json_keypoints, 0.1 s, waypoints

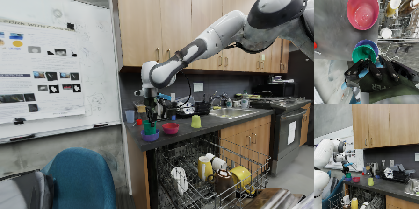R 581 404 107, 11 -1 -99, -99 0 -11, 36. Camera -17 604 292, 92 -37 -11, -38 -92 -6
{"arm": {"points": [567.7, 405.4, 226.3, 608.7, 404.2, 110.1, 553.2, 404.1, 103.9]}}

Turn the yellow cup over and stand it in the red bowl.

{"arm": {"points": [582.9, 371.4, 282.5, 619.7, 347.5, 167.4, 564.7, 347.2, 163.1]}}
